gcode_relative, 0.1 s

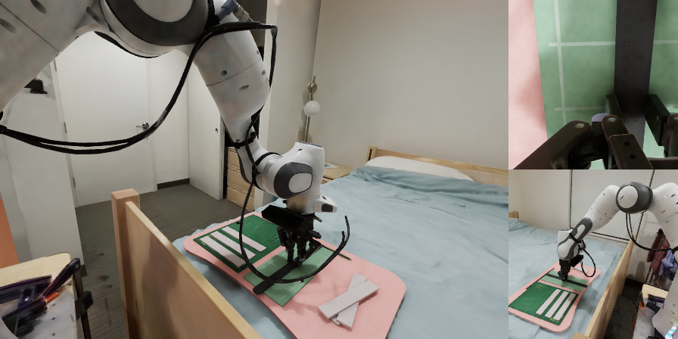R 637 -84 41, 1 0 -100, -9 100 0, 26. Camera 156 -421 458, 64 72 -26, 76 -65 7

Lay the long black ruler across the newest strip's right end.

G91 G1 X-3.3 Y16.5 Z8.5 A-0.1 B0.0 C0.1 S0.0
